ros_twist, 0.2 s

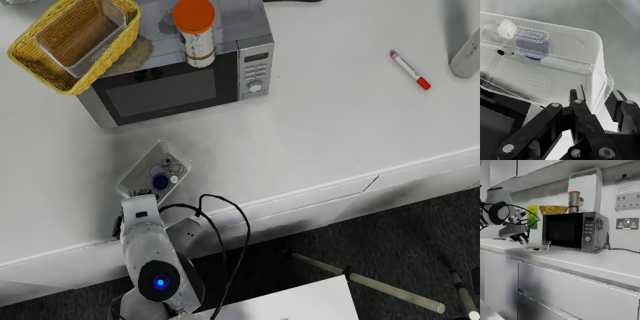R 429 186 50, 63 22 -74, -57 78 -25, 28. Camera 140 -8 1050, 31 -7 -95, -22 -97 0

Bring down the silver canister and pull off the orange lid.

twist: {linear: {x: 0.000, y: 0.000, z: 0.000}, angular: {x: 0.00, y: 0.00, z: 0.00}}
gripper: {position: 0.028}
